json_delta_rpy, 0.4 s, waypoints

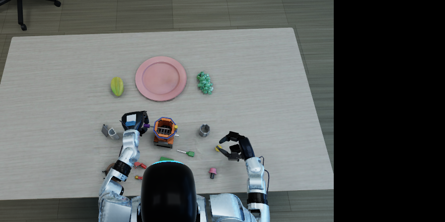R 228 -199 142, 18 98 5, 98 -18 1, 19, tips -51 70 118, -49 94 126, -62 41 42. L 341 93 86, 10 -30 -95, 97 -18 16, 13, tips 5 79 129, 5 96 127, 45 43 58. Camera -10 0 1082, 38 0 -92, -4 -100 -1

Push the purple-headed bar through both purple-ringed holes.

{"right": {"position": {"x": 0.0, "y": 0.0, "z": -0.1}, "rotation": {"roll": 0.0, "pitch": 0.1, "yaw": 0.0}, "grip": 0.26, "thumb": {"thumb_x": 0.0, "thumb_y": 0.4, "thumb_z": -0.1}, "index": {"index_x": 0.0, "index_y": -0.1, "index_z": 0.0}}, "left": {"position": {"x": -1.3, "y": -9.7, "z": 1.0}, "rotation": {"roll": 0.0, "pitch": -0.5, "yaw": -0.6}, "grip": 0.00, "index": {"index_x": 0.0, "index_y": 0.2, "index_z": 0.1}}}
